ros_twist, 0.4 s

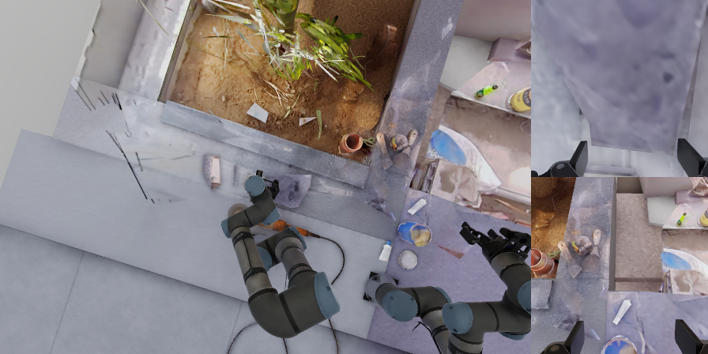R 379 -360 425, 50 1 -87, 2 -100 0, 87. L 293 403 34, 0 0 -100, -100 -8 0, 87. Camera 282 353 1422, 5 2 -100, 30 -95 0

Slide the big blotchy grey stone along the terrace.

right_twist: {linear: {x: 0.000, y: 0.000, z: 0.000}, angular: {x: 0.00, y: 0.00, z: 0.00}}
right_gripper: {position: 0.088}
left_twist: {linear: {x: 0.000, y: -0.001, z: -0.009}, angular: {x: 0.00, y: 0.00, z: 0.00}}
left_gripper: {position: 0.087}
